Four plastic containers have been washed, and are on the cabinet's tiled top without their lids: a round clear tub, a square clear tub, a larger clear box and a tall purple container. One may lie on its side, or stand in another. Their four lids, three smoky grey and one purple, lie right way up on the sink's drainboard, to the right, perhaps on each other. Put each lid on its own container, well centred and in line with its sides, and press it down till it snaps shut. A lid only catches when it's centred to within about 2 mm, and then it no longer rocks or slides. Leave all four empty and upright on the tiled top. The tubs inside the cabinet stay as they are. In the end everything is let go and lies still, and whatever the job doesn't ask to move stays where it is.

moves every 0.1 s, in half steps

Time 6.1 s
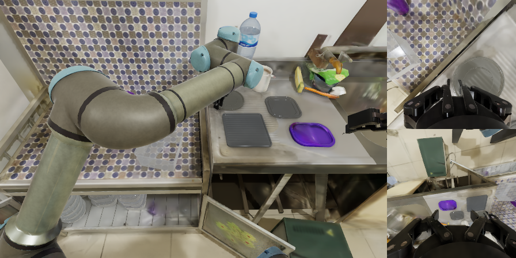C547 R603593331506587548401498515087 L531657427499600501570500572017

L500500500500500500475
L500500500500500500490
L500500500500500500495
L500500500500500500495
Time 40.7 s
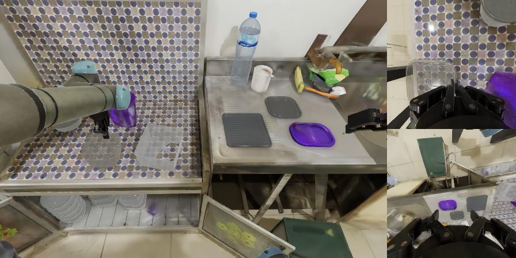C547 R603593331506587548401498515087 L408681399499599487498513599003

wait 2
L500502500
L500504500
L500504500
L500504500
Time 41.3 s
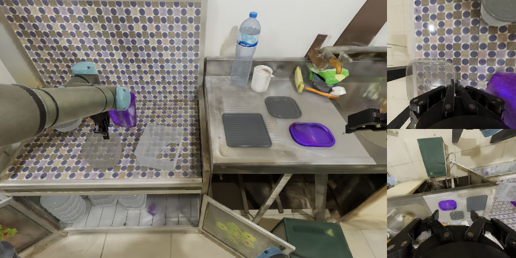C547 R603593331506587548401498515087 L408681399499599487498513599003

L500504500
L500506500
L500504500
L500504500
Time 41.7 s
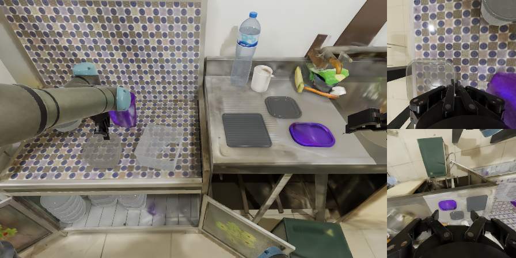C547 R603593331506587548401498515087 L408682399499599487498513599003

L500504500
L500504500
L500504500
L500504500
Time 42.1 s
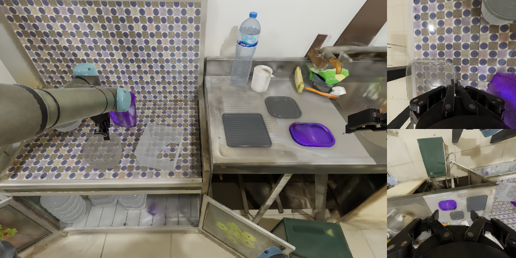C547 R603593331506587548401498515087 L408683399499599487498513599003

L500506500
L500504500
L500500500
L500500500
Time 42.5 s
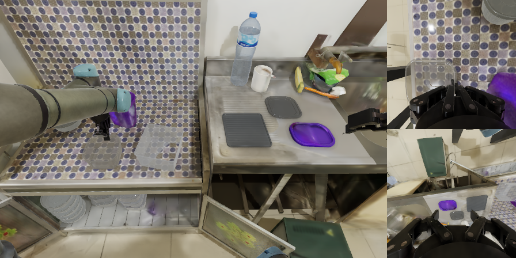C547 R603593331506587548401498515087 L408683399499599487498513599003

hold
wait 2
R495510511498498502460 L500500500500500500522
R491518523496498504460 L500500500500500500522
R480544554487494507460 L500498500500500500522
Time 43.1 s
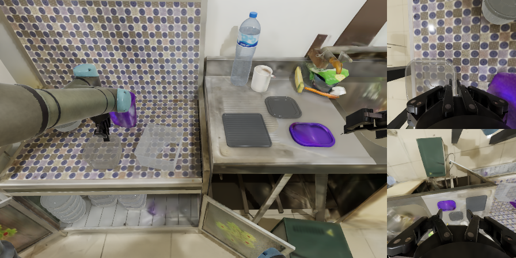C547 R602595334504588547401497514061 L408683399499599487498513599019

R471560575483492508466 L500498500500500500511
R461576596479488512483 L500482502
R461578598479490512488 L500466504
R460582602476490513500 L507438505500498500500
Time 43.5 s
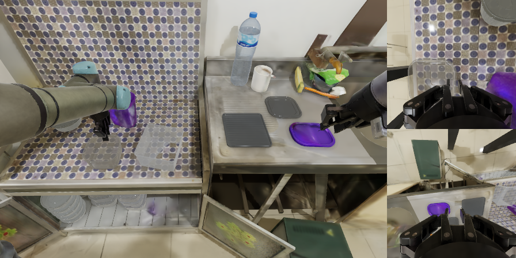C547 R595609350495594535401492508035 L408680400499599487498513599025

R460580602477490511500 L516422504500494500500
R460580602476488513500 L554422502500480498510
R460580602477488511500 L585436498500470498510
R460582602476488513500 L623452494498456496510
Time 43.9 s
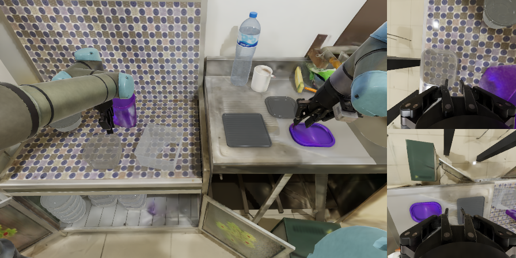C547 R588623369485597520401485503035 L419668400502599487485514598034

R458580602477488511500 L636460491496452496500
R461576596479490512500 L648464491496446496500
R461572592481490512500 L648466491496448498500
R469560575483492510500 L648464491498446498500
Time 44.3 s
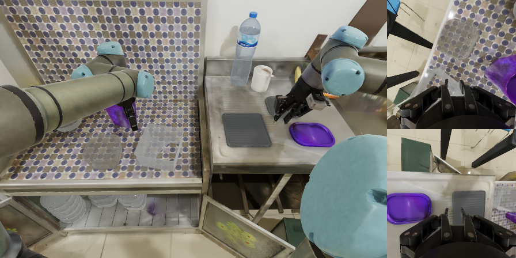C547 R581637386478597506403478499035 L445662398509599486455516588035

R475550562485492508500 L648466491498448496500
R483532540491496505500 L648464491498446496500
R489524527494498503500 L648466491496448496500
R495510511 L648464491496448496500
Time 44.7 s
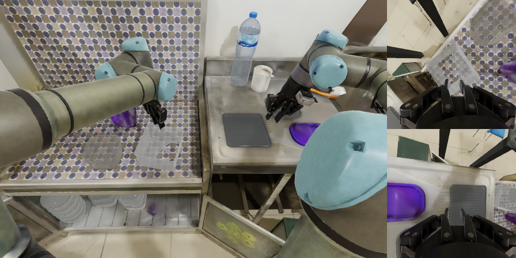C547 R578643393474597499403474498035 L472656396515598488429519568035

R497504506 L648466491496448496500
L648468491496446496500
L648470491496446496500
L648470491496448496500
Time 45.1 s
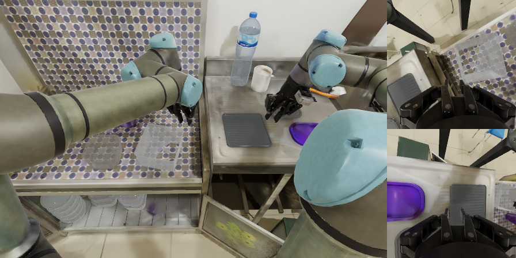C547 R578643393474597499403474498035 L499650395521597492411523540035

L648470491496448498500
L640470492498450498500
L632472493498452498500
L607478494498462498500
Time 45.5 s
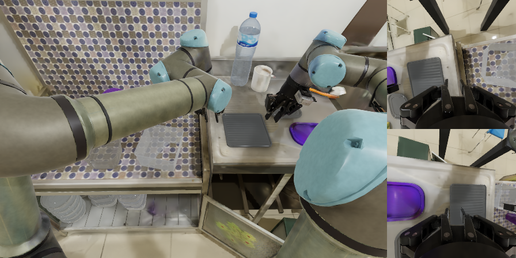C547 R578643394474597499403474498035 L524645393524597498404525511035

L589482496498468498500
L557488496498480498500
L538492498500486498500
L516496500500494500500
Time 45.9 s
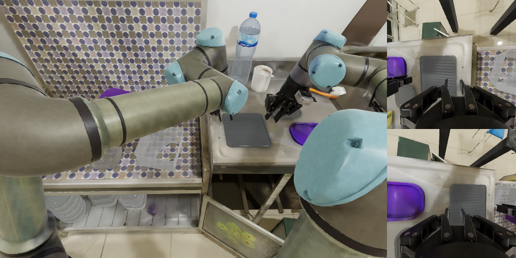C547 R578643394474597499403474498035 L534643393526597500403526498035

L508500501
hold
hold
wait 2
R496522500 L504522500
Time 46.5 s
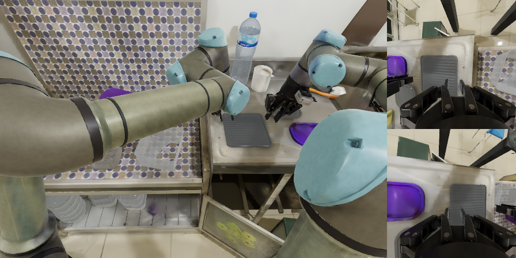C547 R578643394474597499403474498035 L535643393526597501403526497035

R490542501 L510544501
R488562499 L512564501
R490564499 L510564501
R496548498 L504548500
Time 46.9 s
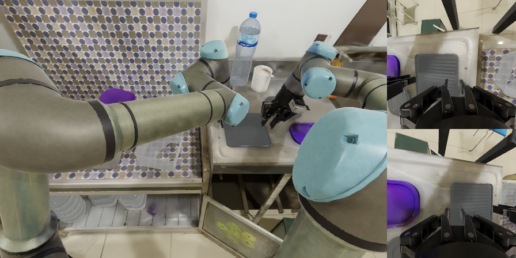C547 R576653394474597499403474498035 L537653393526597501403526497035

R498530500 L502530498
R500512500 L500512498
R500508500 L500506498
hold
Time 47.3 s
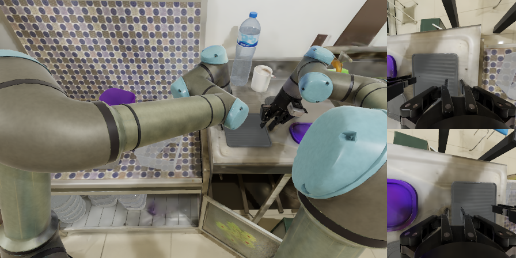C547 R576655394474597499403474498035 L537655393525597501403525497035

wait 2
L498502500
R500502500 L500504500
R500502500
R500504500 L500504502
hold
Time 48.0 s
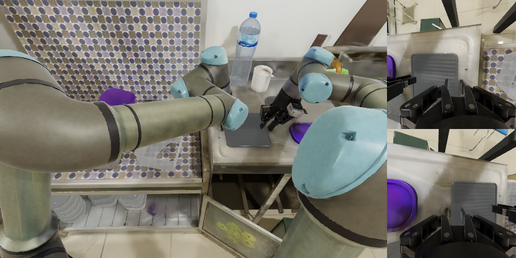C547 R576656394474597499403474498035 L537656393525597501403525497035

R500504500 L500504500
R500500500 L500500500
hold
R500498500
R500496500
hold
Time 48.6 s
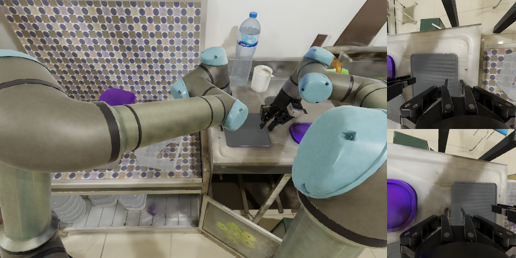C547 R576656394474597499403474498035 L537656393525597501403525497035

hold
L500500500
L500502500
L500504500
L500504500
L500506500
L500506500
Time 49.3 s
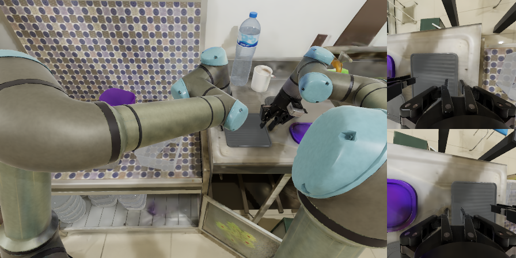C547 R576656394474597499403474498035 L537656393526597501403526497035

L500506500
L498506498
L498508498
L500500500
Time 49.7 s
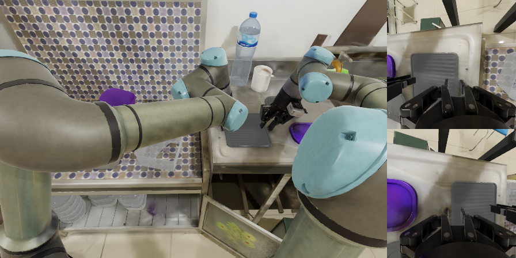C547 R576655394474597499403474498035 L537657393526597501403526498035

hold
L500498500
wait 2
R498500500 L502500500
R492500499 L508500501
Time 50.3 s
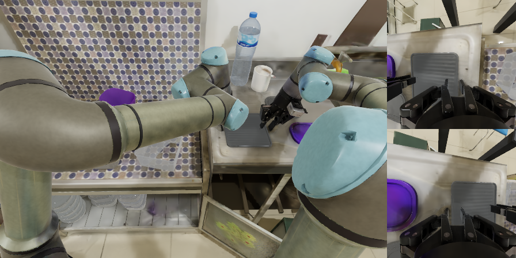C547 R576655394474597499403474498035 L538656393525597501403525497035

R490500501 L510500499
R488500501 L512500499
R492502499 L508500499
R492502499 L506500501
